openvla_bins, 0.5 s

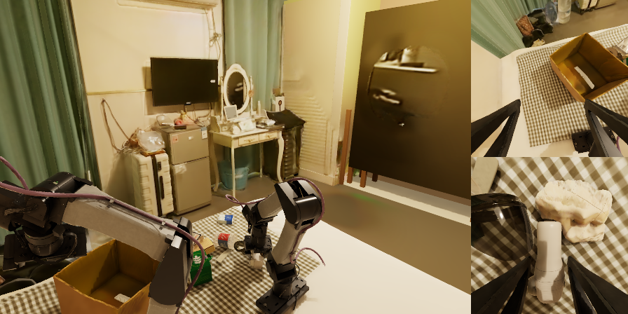R 85 397 1143, -2 82 57, 100 -2 6, 52. L -414 218 634, -40 56 73, 86 -3 50, 90. Camera 772, 0 -95 -32

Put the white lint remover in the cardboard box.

129 129 128 127 128 128 84 128 128 128 128 128 128 255
